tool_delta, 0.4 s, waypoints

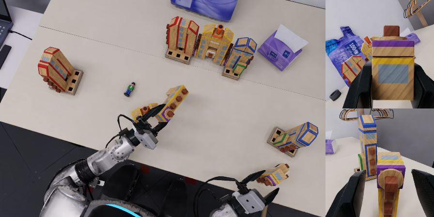R 302 741 6, 83 0 56, 56 0 -83, 55. L 10 692 201, 78 -18 60, 59 56 -59, 31. Camera 857, 0 96 29, 100 0 0

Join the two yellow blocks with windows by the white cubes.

R481504531499498500501 L500500500500500500469
